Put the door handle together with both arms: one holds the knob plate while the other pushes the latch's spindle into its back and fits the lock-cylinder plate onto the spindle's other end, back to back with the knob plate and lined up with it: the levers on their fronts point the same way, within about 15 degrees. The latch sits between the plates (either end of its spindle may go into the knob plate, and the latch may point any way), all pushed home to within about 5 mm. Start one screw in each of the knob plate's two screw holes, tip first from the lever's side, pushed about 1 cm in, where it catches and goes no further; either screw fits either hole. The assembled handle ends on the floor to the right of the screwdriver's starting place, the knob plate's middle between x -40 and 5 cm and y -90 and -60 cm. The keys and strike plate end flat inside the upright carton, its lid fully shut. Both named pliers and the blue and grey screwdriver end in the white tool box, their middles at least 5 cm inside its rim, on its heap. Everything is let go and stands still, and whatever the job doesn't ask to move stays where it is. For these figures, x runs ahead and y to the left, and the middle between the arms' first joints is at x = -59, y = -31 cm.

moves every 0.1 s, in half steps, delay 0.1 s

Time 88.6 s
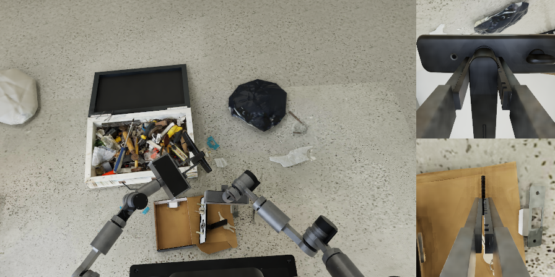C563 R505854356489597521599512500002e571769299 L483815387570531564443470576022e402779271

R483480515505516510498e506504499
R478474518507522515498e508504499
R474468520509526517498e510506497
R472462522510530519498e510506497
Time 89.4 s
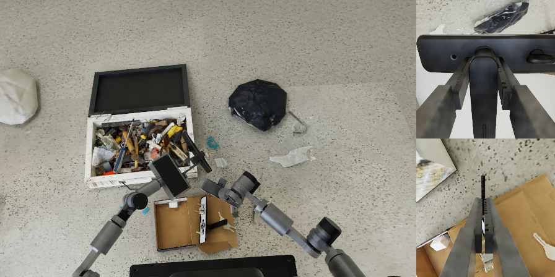C563 R494839364475589539585540465002e574771298 L483815387570531564443470576022e402779271

R469444513505532531498e510506495
R469442511503530532498e512506495
R471442508501528532498e512506497
R473444506501526532498e512504497
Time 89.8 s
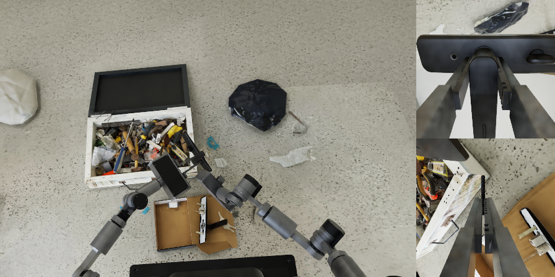C563 R487826367465580549562559448002e577772297 L483815387570531564443470576022e402779271

R474446502501524530498e510504497
R478450500500520526498e508504497
R482456499500516524498e508504497
R486466499498512520498e508504497
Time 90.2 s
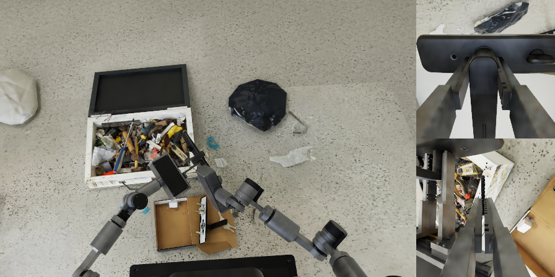C563 R482815367457571556537570439002e579773297 L483815387570531564443470576022e402779271

R490476499499508514498e504502498
R494486500499504508498e504502498
R498496500e502500500
hold
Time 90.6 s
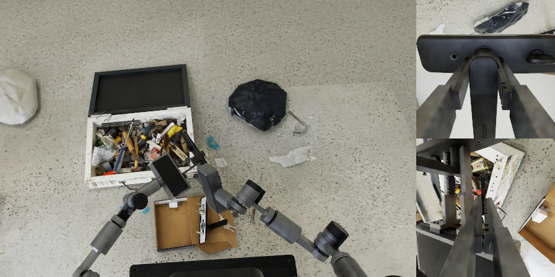C563 R480810367454567558527573437002e580773297 L483815387570531564443470576022e402779271

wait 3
R502514520e500496506
R507540561500502500498e499488518
R512542567e498486520
R507518533e499494510
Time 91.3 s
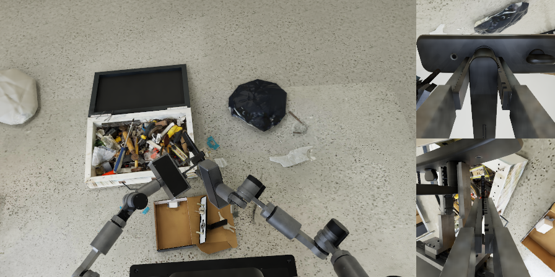C563 R481816375454568558527572436002e580772298 L483815387570531564443470576022e402779271

R501502506
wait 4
R502500502
hold
R504500502
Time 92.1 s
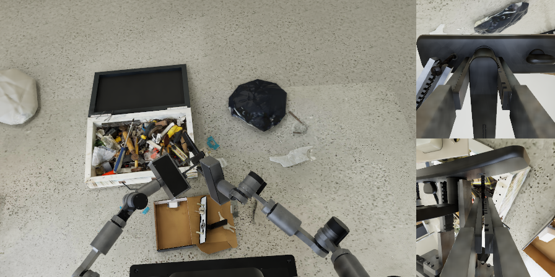C563 R482817377454568558527572436002e580771299 L483815387570531564443470576022e402779271

R504498504
R503500506
R505502506
R506502504
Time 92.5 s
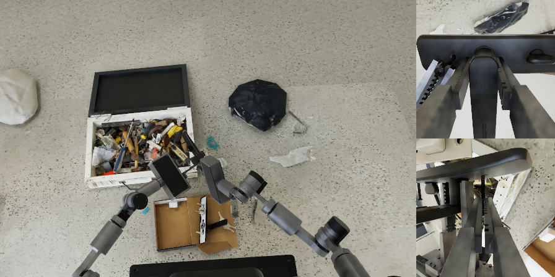C563 R482817378454567558527573437002e580771300 L483815387570531564443470576022e402779271

R504500502
R504502504
R506502504
R506502504
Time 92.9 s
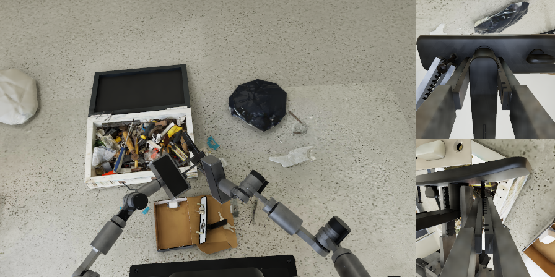C563 R483818379454567558527572436002e581771300 L483815387570531564443471576022e402779271

R504502504
R504500504
R506502504
R506502504
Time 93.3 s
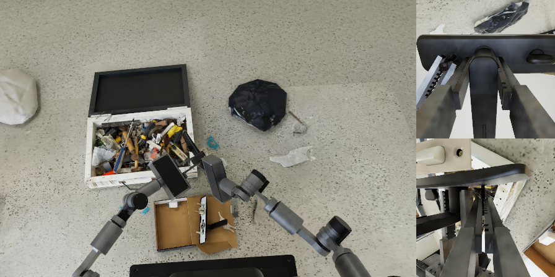C563 R484818379454567558527572436002e582771300 L483815387570531564443471576022e402779271

R505502506
R506502504
R504502502
hold
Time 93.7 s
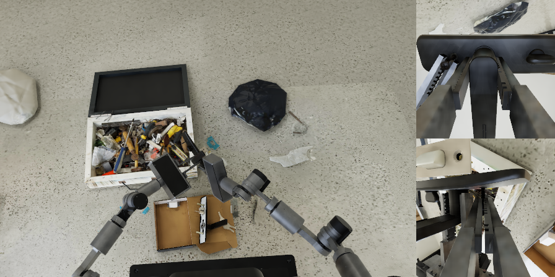C563 R484818380453567557526573437002e582771300 L483815387570531565442470576022e402779271

R502500502
hold
R504502502
hold
hold
R500500502498500500514
R500500502498500500508
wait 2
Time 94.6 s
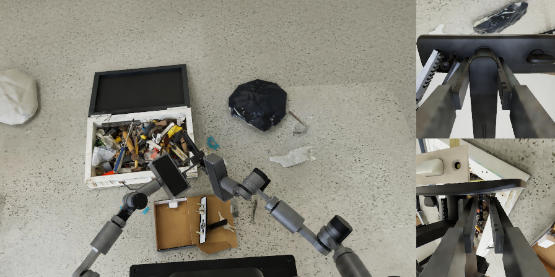C563 R485819380454568557527572436011e582771301 L482815387570531565442470576022e402779271

hold
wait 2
R507492493
R511486483
R513484483500500500536
